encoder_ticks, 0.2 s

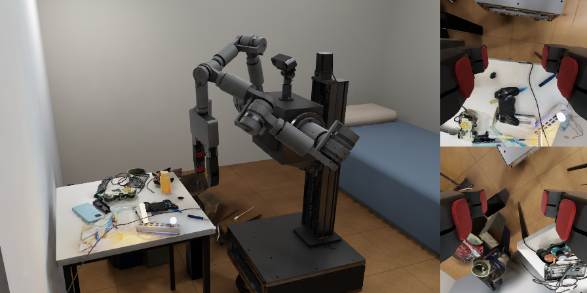R joints 72 104 -61 -91 3 -67 62, 375 -286 77, 0 0 -100, 53 85 0, 106. L joints -37 116 23 -20 -145 108 122, 464 47 127, -7 -9 -99, -11 99 -8, 106. Torso joints 348. Base. Camera 942 1618 861, -31 -89 -34, -95 33 0
2863,3229,1356,1012,2078,1290,2758,106,1622,3364,2310,1824,398,3275,3440,106,348,0,0,2048

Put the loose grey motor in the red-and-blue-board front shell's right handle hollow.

2863,3229,1356,1012,2078,1290,2758,106,1622,3364,2310,1824,398,3275,3440,106,348,10,2,2048
